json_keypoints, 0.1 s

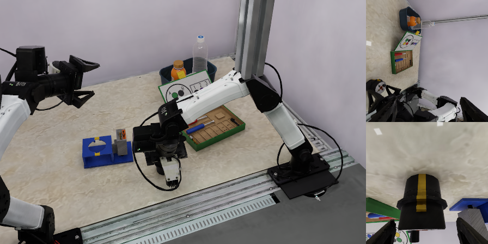R 162 6 68, 50 -4 -86, 9 100 1, 79. L 251 168 341, 42 -85 -33, 9 -32 94, 79. Camera -643 245 909, 72 -27 -64, -36 -93 -1
{"right": {"points": [101.5, 10.6, 171.1, 157.4, -43.2, 67.0, 166.6, 55.3, 68.1]}, "left": {"points": [200.8, 269.5, 379.5, 255.6, 152.1, 387.1, 246.9, 183.6, 293.9]}}

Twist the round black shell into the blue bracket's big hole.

{"right": {"points": [106.4, 6.6, 164.1, 160.4, -49.3, 60.1, 171.0, 49.5, 59.9]}, "left": {"points": [200.8, 269.5, 379.6, 255.6, 152.0, 387.6, 246.9, 183.7, 293.5]}}
